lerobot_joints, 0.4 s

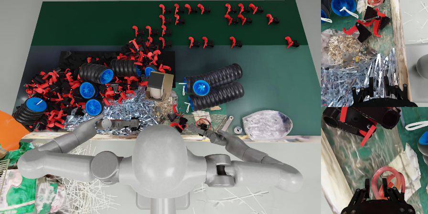R joints -11 77 -46 -118 12 25 3, 265 -261 36, 43 24 -87, 89 -30 35, 25. L joints -77 81 121 -119 -32 -3 -25, 265 148 163, 16 -72 -68, -99 -7 -16, 20. Camera 31 0 1281, 30 2 -95, 1 -100 -1
{"right_j1.pos": -11.3, "right_j2.pos": 76.7, "right_j3.pos": -46.0, "right_j4.pos": -117.7, "right_j5.pos": 12.4, "right_j6.pos": 24.7, "right_j7.pos": 2.8, "right_grip.pos": 35, "left_j1.pos": -77.0, "left_j2.pos": 80.9, "left_j3.pos": 120.6, "left_j4.pos": -119.1, "left_j5.pos": -31.6, "left_j6.pos": -3.5, "left_j7.pos": -25.0, "left_grip.pos": 28}

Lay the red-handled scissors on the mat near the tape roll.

{"right_j1.pos": -11.6, "right_j2.pos": 77.8, "right_j3.pos": -46.0, "right_j4.pos": -118.4, "right_j5.pos": 13.1, "right_j6.pos": 24.5, "right_j7.pos": 2.2, "right_grip.pos": 37, "left_j1.pos": -77.0, "left_j2.pos": 80.9, "left_j3.pos": 120.6, "left_j4.pos": -119.1, "left_j5.pos": -31.6, "left_j6.pos": -3.5, "left_j7.pos": -25.0, "left_grip.pos": 30}
